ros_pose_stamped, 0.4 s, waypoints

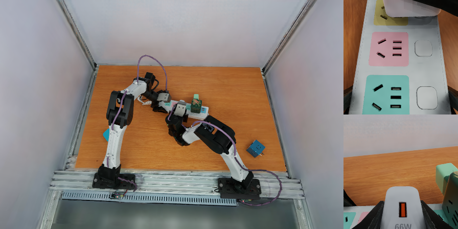R 408 -16 85, 97 -20 -13, -20 -98 -1, 29. L 434 66 25, -14 -72 -68, -98 21 -3, 78. Camera -137 24 999, 47 1 -88, 4 -100 1
right_pose: {position: {x: 0.4078, y: -0.0158, z: 0.0848}, orientation: {x: 0.746, y: -0.079, z: 0.658, w: 0.062}}
right_gripper: {position: 0.0285}
left_pose: {position: {x: 0.4337, y: 0.0658, z: 0.0248}, orientation: {x: 0.572, y: -0.716, z: 0.260, w: 0.303}}
left_gripper: {position: 0.0777}

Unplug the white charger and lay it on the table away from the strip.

right_pose: {position: {x: 0.4113, y: -0.0108, z: 0.0972}, orientation: {x: 0.728, y: -0.108, z: 0.677, w: 0.031}}
right_gripper: {position: 0.0116}
left_pose: {position: {x: 0.4237, y: 0.0880, z: -0.0174}, orientation: {x: 0.606, y: -0.728, z: 0.181, w: 0.263}}
left_gripper: {position: 0.0614}
